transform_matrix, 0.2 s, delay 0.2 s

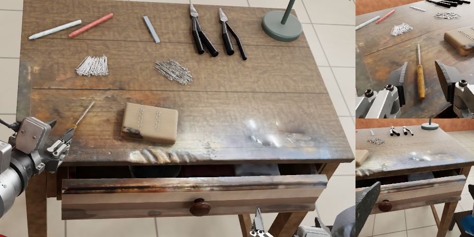R 540 -206 96, 94 15 -30, 15 -99 -1, 100. L 623 208 53, 92 -17 -36, -18 -98 0, 33. Camera 3 3 862, 66 1 -75, 20 -97 17
right matrix: 0.294 0.154 0.943 0.540 0.035 -0.988 0.150 -0.206 0.955 -0.011 -0.296 0.096; gripper: 0.100
left matrix: 0.355 -0.183 0.917 0.623 -0.063 -0.983 -0.171 0.208 0.933 0.004 -0.360 0.053; gripper: 0.033

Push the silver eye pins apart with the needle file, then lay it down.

left matrix: 0.376 -0.195 0.906 0.639 -0.076 -0.981 -0.180 0.207 0.924 -0.002 -0.384 0.040
